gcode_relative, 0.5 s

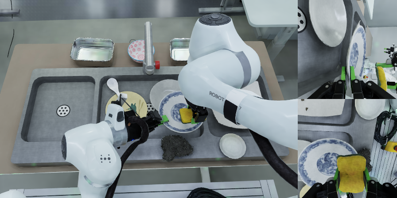R 313 -162 177, -22 -2 -98, -97 -10 22, 44. L 323 -71 116, 39 -83 -40, 17 -36 92, 7. Camera -4 4 878, 48 -3 -88, -4 -100 2

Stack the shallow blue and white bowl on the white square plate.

T1 G91 G1 X-9.4 Y11.2 Z-2.8 A0.0 B0.5 C0.1 S4.7
T2 G91 G1 X-6.2 Y0.7 Z3.4 A-0.7 B-0.6 C-4.4 S0.1
